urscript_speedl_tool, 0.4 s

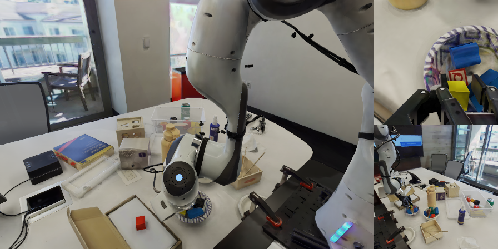R 2 588 498, 3 84 54, 98 7 -17, 37. Camera 648, 1 47 88, 100 -2 0

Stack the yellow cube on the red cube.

speedl(in_tool([-0.001, 0.005, 0.002, 0.00, 0.00, 0.00]), a=5)
rq_move(147)
